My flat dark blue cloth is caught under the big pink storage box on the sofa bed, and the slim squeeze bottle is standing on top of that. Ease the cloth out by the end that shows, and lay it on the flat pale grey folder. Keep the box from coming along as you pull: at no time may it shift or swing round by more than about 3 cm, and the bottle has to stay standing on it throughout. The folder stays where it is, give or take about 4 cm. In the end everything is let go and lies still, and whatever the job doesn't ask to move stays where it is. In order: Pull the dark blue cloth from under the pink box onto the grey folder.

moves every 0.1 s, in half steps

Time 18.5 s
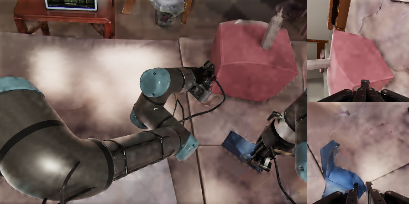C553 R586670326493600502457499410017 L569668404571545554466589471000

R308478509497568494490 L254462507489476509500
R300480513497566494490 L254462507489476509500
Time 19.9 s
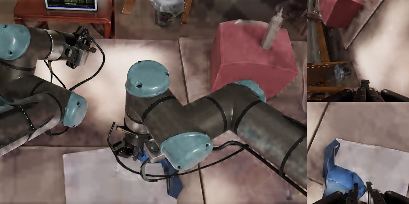C553 R506669324500600500411500455016 L465652408542563565469578445000

R351578463 L254464507489478511500
R361588464 L254462507489476511500
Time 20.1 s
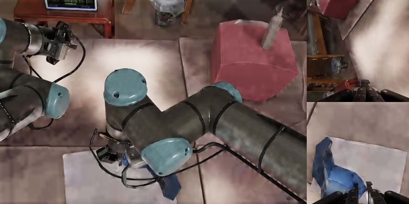C553 R496673322500600501411500455016 L450650409537566566470575442000

R372598467 L270462508489478509500
R382604470 L287464507491478507500
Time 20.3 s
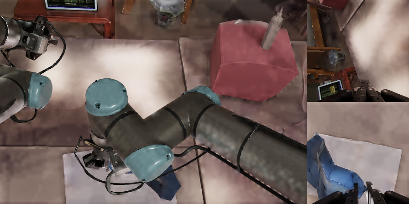C553 R489679320500600501411500455016 L436648409533568566471573439000

R394610473 L329470505492484505500
R402612475 L367476502493488505500
